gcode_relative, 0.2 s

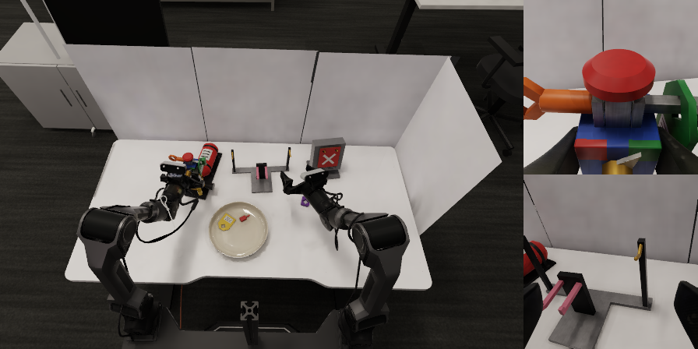R 433 -133 174, 86 46 -22, 43 -88 -19, 94. L 444 232 148, 93 -13 -35, -14 -99 1, 48. Camera -153 -35 1028, 55 2 -83, 5 -100 1

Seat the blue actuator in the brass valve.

T1 G91 G1 X16.4 Y-37.4 Z-15.7 A-2.8 B-0.8 C-4.2 S94.6
T2 G91 G1 X-0.6 Y0.0 Z-0.3 A0.1 B0.2 C-0.1 S37.2
